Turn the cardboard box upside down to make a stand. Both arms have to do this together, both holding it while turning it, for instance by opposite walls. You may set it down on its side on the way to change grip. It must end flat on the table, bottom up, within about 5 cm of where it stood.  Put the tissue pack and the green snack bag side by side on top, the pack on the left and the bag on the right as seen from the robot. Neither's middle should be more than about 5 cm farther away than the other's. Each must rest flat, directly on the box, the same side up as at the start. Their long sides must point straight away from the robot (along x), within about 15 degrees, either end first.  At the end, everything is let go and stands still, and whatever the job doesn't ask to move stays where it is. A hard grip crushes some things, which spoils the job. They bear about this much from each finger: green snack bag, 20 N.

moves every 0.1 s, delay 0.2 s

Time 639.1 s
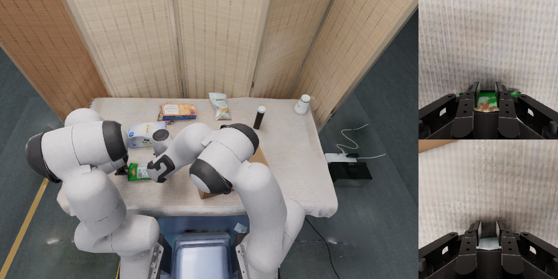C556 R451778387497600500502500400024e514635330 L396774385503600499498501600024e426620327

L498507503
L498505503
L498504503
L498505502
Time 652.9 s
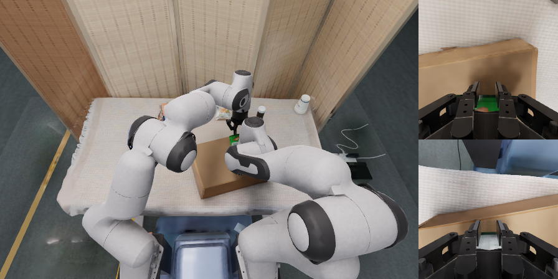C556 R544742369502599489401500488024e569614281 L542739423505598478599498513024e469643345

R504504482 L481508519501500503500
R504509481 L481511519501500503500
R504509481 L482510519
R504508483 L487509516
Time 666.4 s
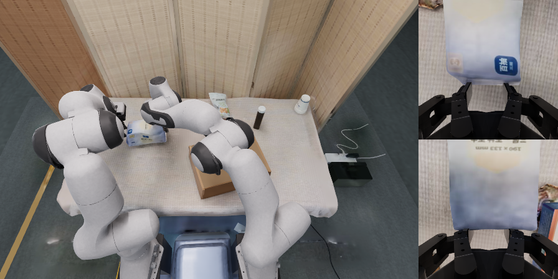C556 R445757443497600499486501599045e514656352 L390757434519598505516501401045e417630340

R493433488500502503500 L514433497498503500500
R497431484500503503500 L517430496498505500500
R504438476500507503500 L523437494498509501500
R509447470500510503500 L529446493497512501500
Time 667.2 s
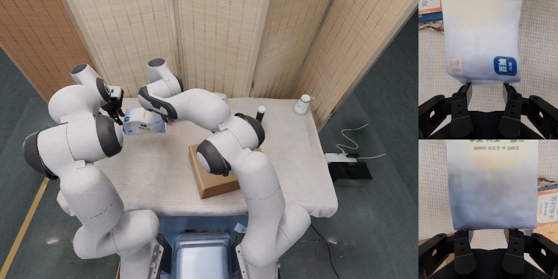C556 R450731440498600499496500600045e520642345 L395730436519598504507503400045e421622330

R522486449502519505500 L548483490497522500500
R522489449503519506500 L548485490497522500500
R521492450503519506500 L549487489497522500500
R520493450503519506500 L550488487497523500500
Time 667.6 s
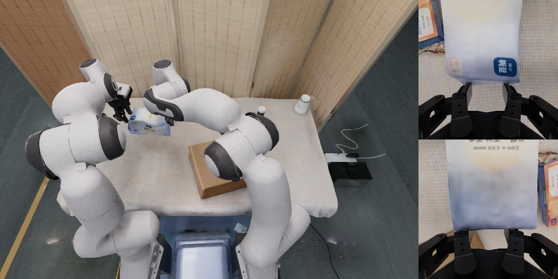C556 R460726430500600499514501599045e526631336 L405727436519598500489502401045e423621328

R519494451503519506500 L551489486497523500500
R518494453504519506500 L551489486496522501500
R517495455504519506500 L552489485496522501500
R517495456504519505500 L553489484496521501500
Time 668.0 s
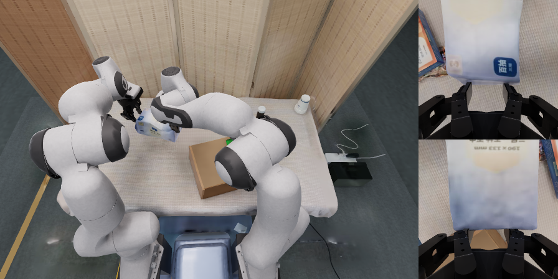C556 R469725419500600498534501594045e533623326 L416726436518598497469503405045e426621328

R517495458505518505500 L553489483496521500500
R516495460505518505500 L553489482496521500500
R515495461506518506500 L553489481496521501500
R515495462506518506500 L553489480496521501500
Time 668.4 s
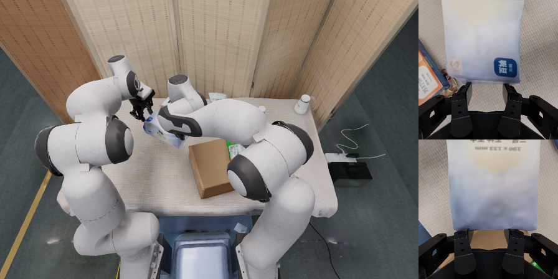C556 R477725408501600498551501586045e539618318 L429726436517598493451503413045e428621329

R515495464506518506500 L554489479496521501500
R515495466506518505500 L554489478496521501500
R514495468506518505500 L553489477496521501500
R514495469506518505500 L552490477496521502500
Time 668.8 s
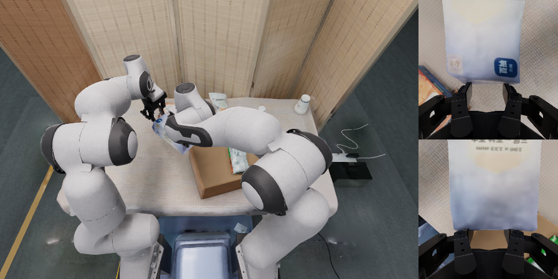C556 R484725398501600499567500574045e546614310 L443726435515598491435503424045e431621329

R513496471507518506500 L552490476495521502500
R513496472507518505500 L552491475495521502500
R513497474507518505500 L552492474495521502500
R514497476507518505500 L552493474495521502500
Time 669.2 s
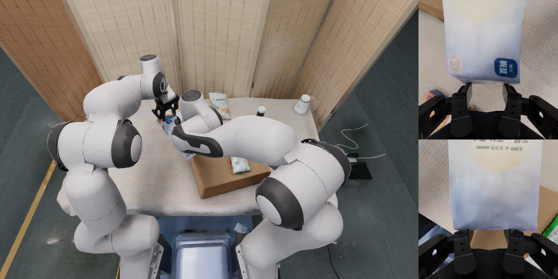C556 R490725388502600498580499559045e553613302 L457726433513599489421504438045e434621329

R515498478507517505500 L552494473494520502500
R516498480507517505500 L552494473494520503500
R512498489507512505500e514502467 L538495477494515503500
R513498490508512504500e513503467 L538497477494515503500
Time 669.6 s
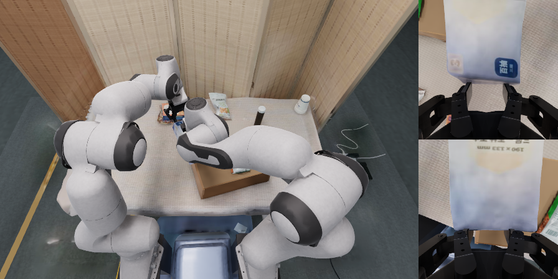C556 R495725379502600498590498543045e559612294 L471725430510599488411504455045e437621328

R514498490507513504500 L539498476494516503500
R510498494507510505500 L530499478494513503500
R514500492506510506500 L533502475494513503500
R517502491506511506500 L536504473493513503500
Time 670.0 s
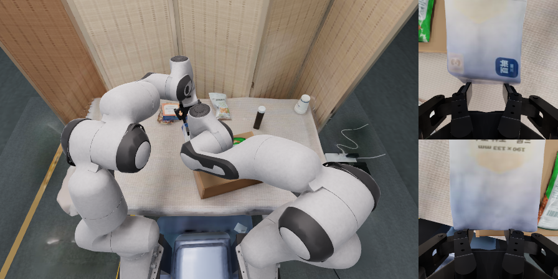C556 R499725374504600500595496530045e562612287 L483724428508599487405504468045e440621329

R514502494506509506500 L528504475494511504500
R518507493506508506500 L531509474494510504500
R521512492506508506500 L532514472494510504500
R517511496507506506500 L524512476494507504500
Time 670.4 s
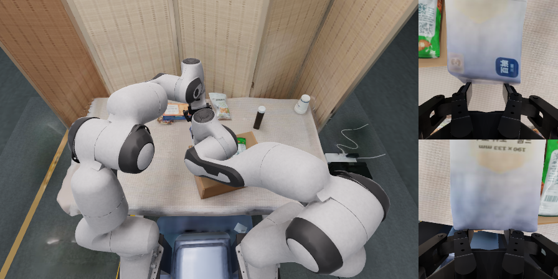C556 R503726370505600500598496520045e565613283 L493725425507599486402504478045e443622330

R515516498507505506500 L520517477495506504500
R513519501507503506500 L515520479495505504500
R510519503506502506500 L510521482495503504500
R509519504506502505500 L507521483496502504500
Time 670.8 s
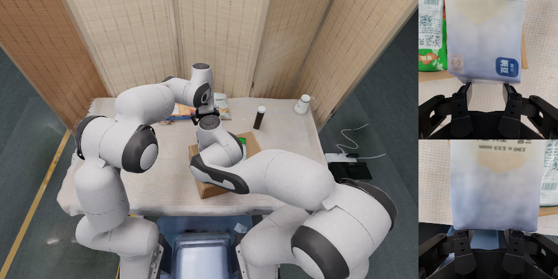C556 R507730366504600500599496514045e567614279 L501729422506599485401504485045e445623332

R506515505506501505500 L503519485496502504500
R504513506506501505500 L500516488497501504500
R503510504505501505500 L497511492497501504500
R503508501505501504500 L496508497497501504500
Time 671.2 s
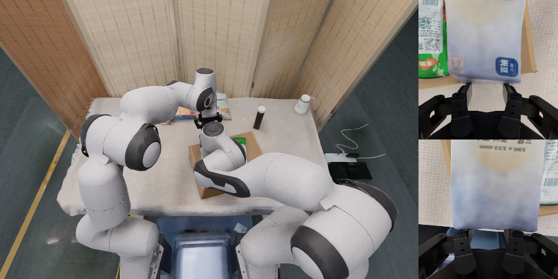C556 R509735364503600501599496513045e567614279 L504735420506598483401504487045e446625335

R503506496504501504500 L495505502498501504500
R504505491504501504500 L495504508498501504500
R505503487504501504500 L494502512498501504500
R506500483503501504500 L494500516498501504500
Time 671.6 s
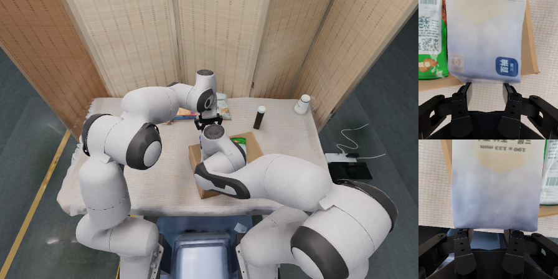C556 R509736364503600502599497513045e567614279 L504736420506598483401504487045e446626336

R507490482503501504500 L493490517499501504500
R508481481503501504500 L492480517499501504500
R510471481502501503500 L491468515500501504500
R510463480501501503500 L490459514500500504500
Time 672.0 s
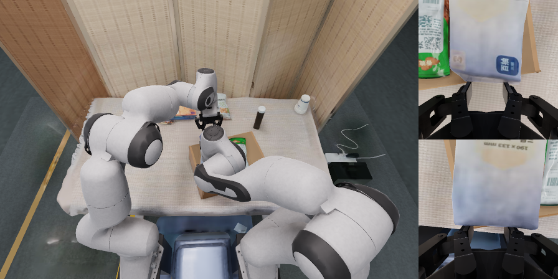C556 R508735364502600504599497513045e568614277 L505735421506598481401503487045e447627337

R509449478500501503500 L489444516501500504500
R508439476 L487431517501500504500
R507455477499501503500 L486444515501500504500
R506476480499500503500 L486462512502499504500
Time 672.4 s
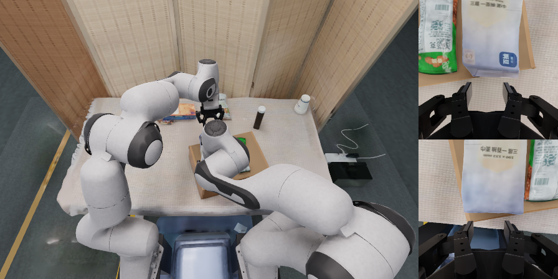C556 R509722362502600506599497513045e574618268 L506725424505598479401503488045e447627337

R506497482498500503500 L486482508501499503500
R506511483497500502500 L485495506501499504500
R505514484497500502500 L485498505500499504500
R505514484497500502500 L485498505500499504500
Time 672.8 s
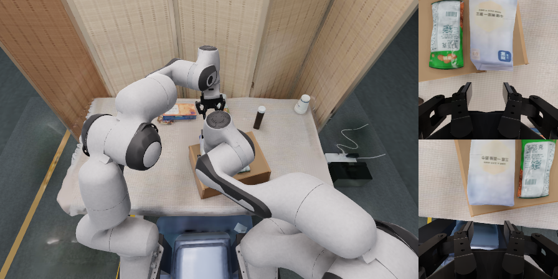C556 R510710361501600508599498513045e579622261 L506714426505598481401503488045e446625335

R505513486 L486498506501500503500
R505509490 L488498507
R504503494 L492497506
R502499498 L496497503
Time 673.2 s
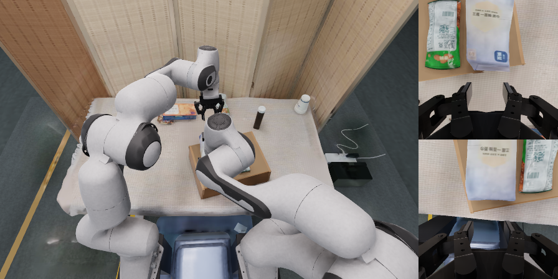C556 R510713358501600505599499511045e579622261 L504714426503598480401501487045e446625335

R500497500 L499498501
R499498502
R499499502
R499501503
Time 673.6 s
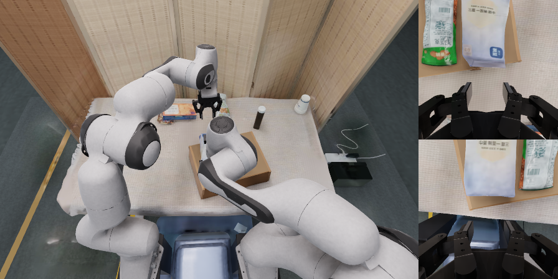C556 R511713356499600505599500512045e580623259 L502713427502598481401500487045e446625335

R499502503
R499502503
R499502502
R500502502
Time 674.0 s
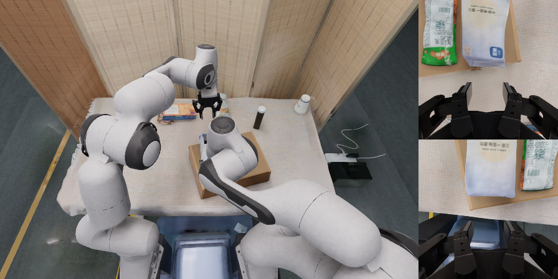C556 R511713357499600506599500513045e581624258 L502713427502598481401500487045e446625335

R500502502
R500501502
R500501502
R500501502
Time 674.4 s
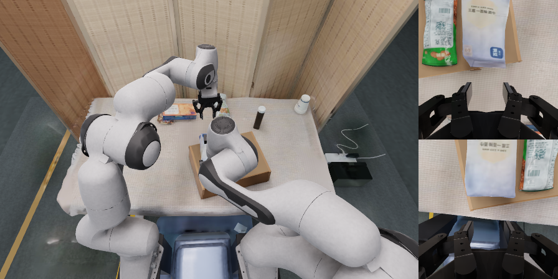C556 R511713357499600506599500513045e581624258 L502713427502598481401500488045e446625335

R500501502
R500501502
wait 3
R499498501
R499497501
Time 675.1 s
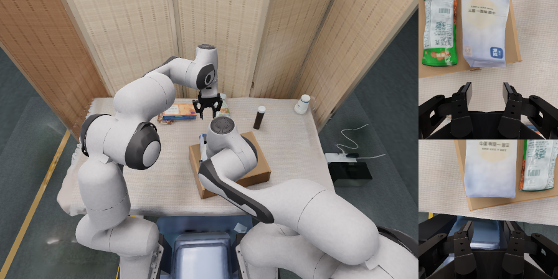C556 R511714357499600505599500513045e580623259 L502713427502598481401500488045e446625335

R499497501
R499498501
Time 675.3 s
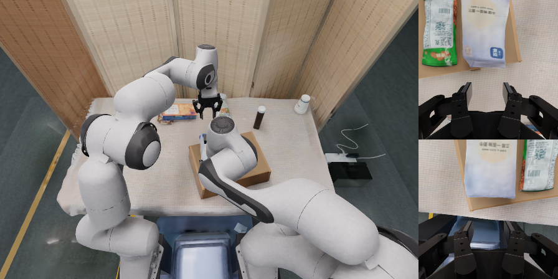C556 R511714357499600506599500513045e580623259 L502713427502598481401500488045e446625335

done
